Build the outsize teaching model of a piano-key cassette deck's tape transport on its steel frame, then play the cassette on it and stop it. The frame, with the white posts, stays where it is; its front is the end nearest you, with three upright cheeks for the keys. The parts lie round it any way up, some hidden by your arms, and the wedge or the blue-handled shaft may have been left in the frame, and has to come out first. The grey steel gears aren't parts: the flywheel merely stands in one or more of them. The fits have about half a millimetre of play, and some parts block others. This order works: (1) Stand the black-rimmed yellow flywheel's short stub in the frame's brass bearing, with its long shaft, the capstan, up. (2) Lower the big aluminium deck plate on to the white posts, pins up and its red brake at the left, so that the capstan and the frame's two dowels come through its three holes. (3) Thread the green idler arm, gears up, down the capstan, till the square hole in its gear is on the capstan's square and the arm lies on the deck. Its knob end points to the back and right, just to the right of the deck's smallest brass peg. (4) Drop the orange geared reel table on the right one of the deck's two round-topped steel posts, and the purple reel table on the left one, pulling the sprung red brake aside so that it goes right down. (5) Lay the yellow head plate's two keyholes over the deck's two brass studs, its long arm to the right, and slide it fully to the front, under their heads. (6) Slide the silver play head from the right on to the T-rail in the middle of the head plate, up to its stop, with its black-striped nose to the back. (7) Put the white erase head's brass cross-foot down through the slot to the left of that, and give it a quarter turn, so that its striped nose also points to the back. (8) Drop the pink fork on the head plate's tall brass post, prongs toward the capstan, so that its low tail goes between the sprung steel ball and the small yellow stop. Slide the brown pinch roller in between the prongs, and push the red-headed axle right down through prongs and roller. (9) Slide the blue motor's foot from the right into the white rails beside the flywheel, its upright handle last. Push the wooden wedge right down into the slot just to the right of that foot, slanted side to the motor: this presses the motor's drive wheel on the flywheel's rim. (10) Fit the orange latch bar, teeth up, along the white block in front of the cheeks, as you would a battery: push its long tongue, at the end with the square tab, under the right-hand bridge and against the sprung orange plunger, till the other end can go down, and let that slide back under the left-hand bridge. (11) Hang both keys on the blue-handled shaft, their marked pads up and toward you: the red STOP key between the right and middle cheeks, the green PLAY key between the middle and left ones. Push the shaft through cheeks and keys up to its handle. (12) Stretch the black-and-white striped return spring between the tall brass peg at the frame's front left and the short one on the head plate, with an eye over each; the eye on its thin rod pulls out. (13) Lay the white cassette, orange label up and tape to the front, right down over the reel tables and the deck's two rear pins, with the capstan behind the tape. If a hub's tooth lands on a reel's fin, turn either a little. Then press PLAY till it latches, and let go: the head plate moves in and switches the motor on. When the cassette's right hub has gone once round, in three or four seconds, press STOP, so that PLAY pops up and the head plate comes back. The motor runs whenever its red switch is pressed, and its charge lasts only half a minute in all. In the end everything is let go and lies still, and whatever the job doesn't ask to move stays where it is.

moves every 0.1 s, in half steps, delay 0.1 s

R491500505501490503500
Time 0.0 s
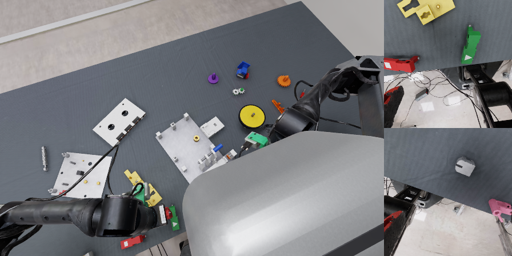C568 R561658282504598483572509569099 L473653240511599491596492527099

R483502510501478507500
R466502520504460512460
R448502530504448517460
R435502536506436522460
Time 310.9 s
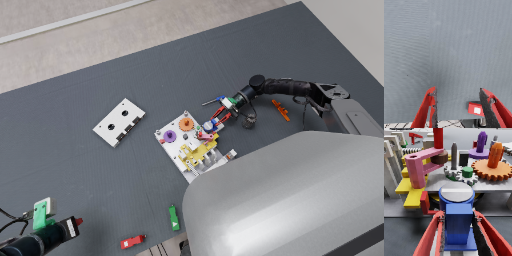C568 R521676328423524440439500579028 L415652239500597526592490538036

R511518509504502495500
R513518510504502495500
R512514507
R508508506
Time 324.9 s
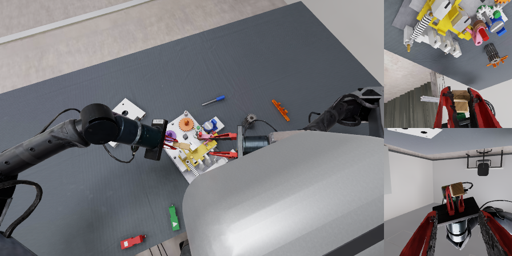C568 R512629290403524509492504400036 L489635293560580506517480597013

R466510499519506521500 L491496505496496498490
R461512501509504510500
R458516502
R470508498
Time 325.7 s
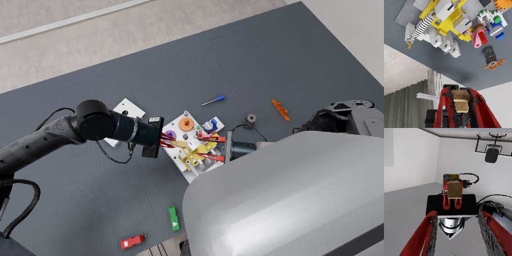C568 R504629290401510514488516402036 L487634293560580505513483598013

R498504506
R498502504
hold
hold
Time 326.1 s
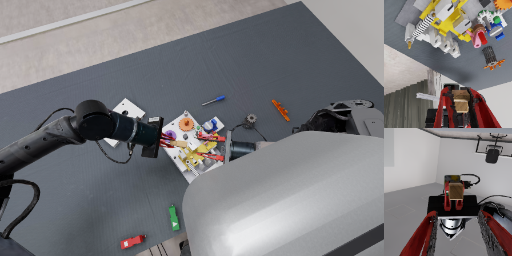C568 R504630291402510514487516402036 L487634293560580506513483598013

hold
R486506503501500503494
R471510503500500504494
R461510501
R458506498
R461504499
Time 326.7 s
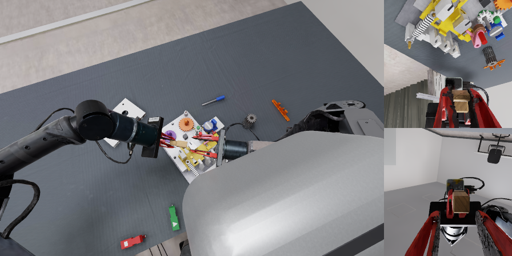C568 R499632292402509516486517402031 L487634293560580506513483598014

R463500500
R472498499
R478498500
R488498497
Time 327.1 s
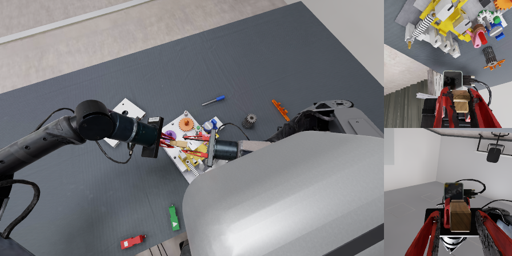C568 R493632293401508515487517402031 L487634293560580506513483598014

R494498498
R498498499499500502469
R500500500499502502469
R500500500500502500483
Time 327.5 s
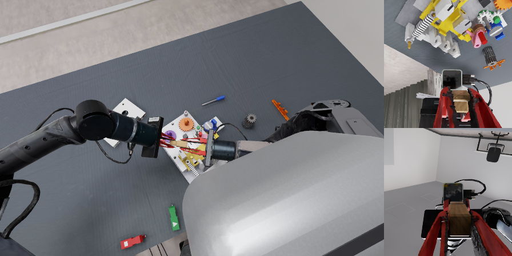C568 R491632293401508515487516402017 L487634293560580506513483598014

R500500500500500500483
R502500501500500500483
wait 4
L500500500500500500514
L502500501500500500512
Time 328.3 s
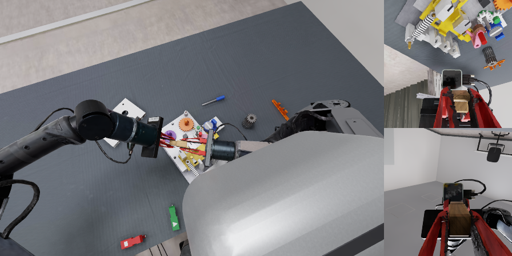C568 R491632293401508515487516402017 L487634293560580506513483598014

L500500500500500500509
hold
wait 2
L492488499
L481474499
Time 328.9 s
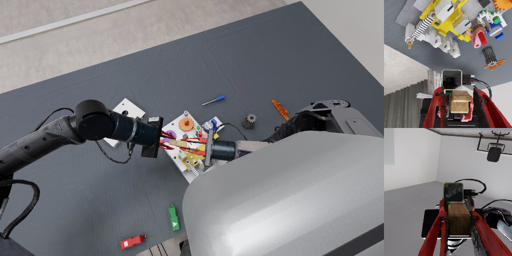C568 R491632293401508515487516402017 L487634293560580505513484598024

L466458499
L457452499
L459454500
L462458502
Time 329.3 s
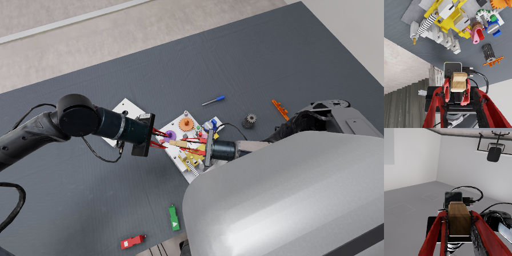C568 R491632293401508515487516402017 L482626292561579505513484598024

L478476502
L488490502
hold
hold
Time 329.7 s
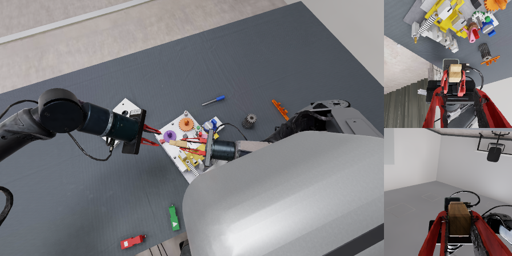C568 R491632293401508515487516402017 L478622293560580506513483598024

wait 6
R506504507489504495490 L492514482503508499500
R512510514478506491490 L482528464503516499500
R523518527459514483490 L465554433503526499540
R533522540446520478490 L456572412505536498540
R541524547438528476490 L449582399505540498540
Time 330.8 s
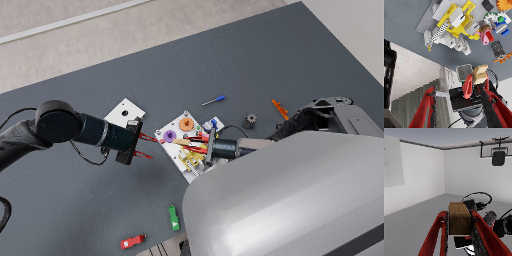C568 R494637296404522518480494402017 L473629285561579499528479594048

R544524555435534475490 L446584395505540498540
R544524555435540475490 L447584393505540498528
R543520559438544476490 L445586393507540499512
R540520556439548479490 L445586393507542499500
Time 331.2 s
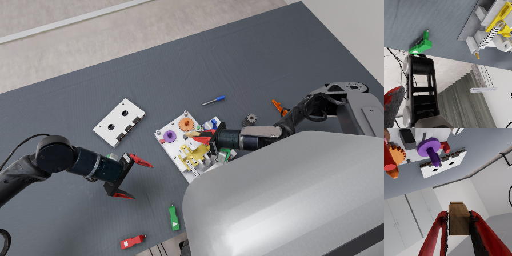C568 R503645304416550522452454425017 L463646264560579484556474579097

R540522560441552480490 L445586393507542499500
R539524562444556479490 L447584393505542498500
R541524563446558480490 L447584393505542498500
R540524560447560482490 L451580399506538500500
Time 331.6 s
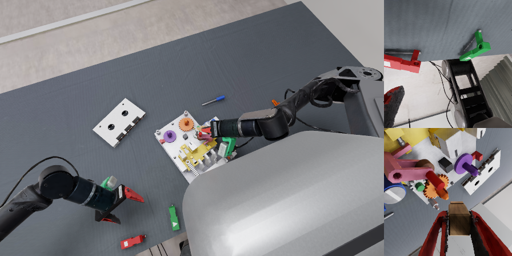C568 R512652313435573522424440474017 L452663243554579471577468554098

R540526560449564483490 L454576403506536500500
R541526558450566484490 L466556425503528499500
R540526556450566484490 L477540447500518500500
R538528555452566484490 L488518476502508501500
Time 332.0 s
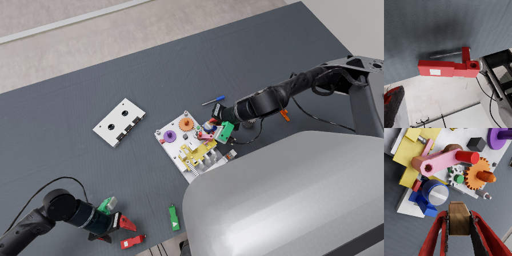C568 R520659322454588515419452533017 L444676227546580462588465533098

R536528554454566485490 L496506490
R527542539468550489490
R516554528480534492490
R507570509489516495490
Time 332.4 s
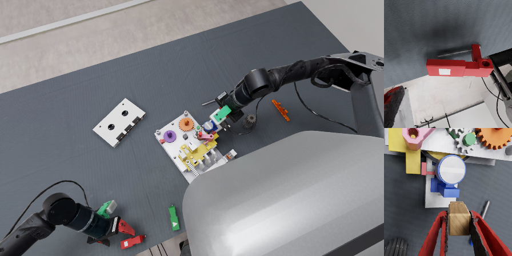C568 R527665332467594506437473573017 L443677224545580461588465532098

R503578497494504500490
R496564490
R498552490
R496528494
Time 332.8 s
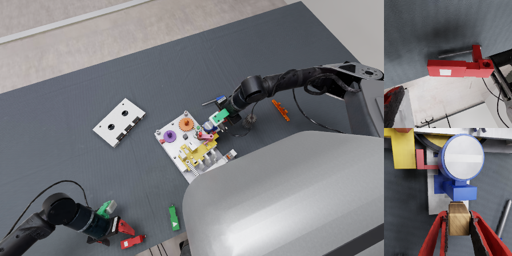C568 R528677333468595504440477577017 L443677224545580461588466531098

R496512494
R497504497
R496502498
R496502498
R496502498
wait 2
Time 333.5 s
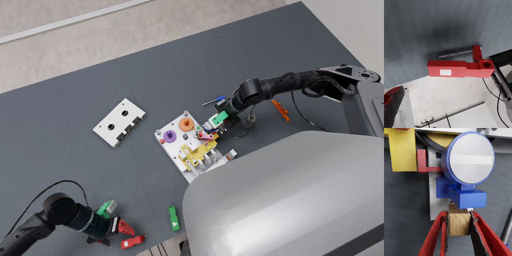C568 R528680332468595503440477577017 L443677224545580461589466531098

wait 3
R498502499
R496506498
R497510497499502502490
R497510497
R504510491496502500490
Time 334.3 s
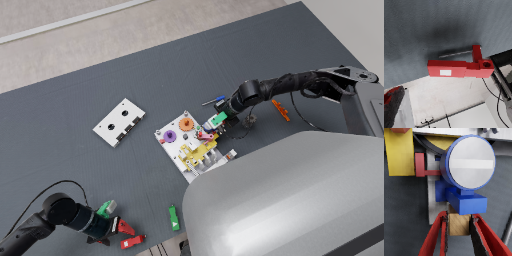C568 R527681332467594504440476576017 L443677224545581461589466531098

R508508486494502500490
R509508484494500500490
R511510479493500497490
R507506483490500494490
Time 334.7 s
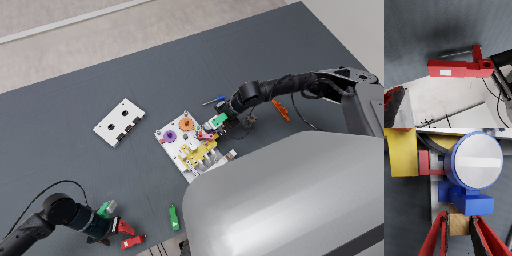C568 R527682331467594503440477577017 L443677224545581461589466531098

R506506485486500492490
R504506484483500489490
R504506486485500489490
R502506490484500487490
